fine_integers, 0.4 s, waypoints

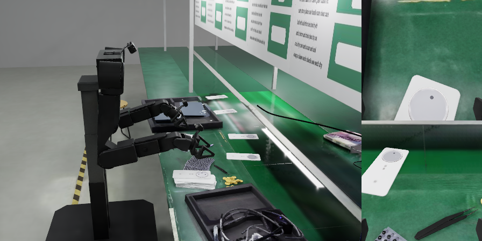R 440 -233 89, 93 -2 -36, -2 -100 0, 99. L 385 159 75, 73 -1 -68, -2 -100 -1, 99. Camera 88 -1758 806, 13 93 -34, 99 -14 0
43951,-23342,8923,25760,-211,17761,9939,38458,15908,7476,-28764,376,-12578,9922

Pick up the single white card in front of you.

43951,-23342,8923,25760,-211,17760,9939,37943,14988,6636,-29128,575,-12120,9922
